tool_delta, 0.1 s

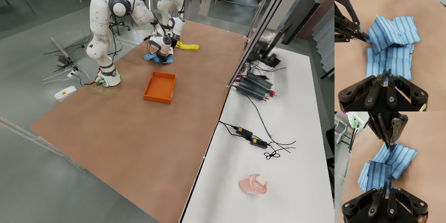R -30 825 1242, -14 85 51, 79 41 -46, 12. L 51 832 1366, -32 94 -14, -38 0 92, 12. Camera 877, 4 81 58, 100 -5 0

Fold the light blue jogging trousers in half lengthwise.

R512482435494497499488 L504500421503495496489
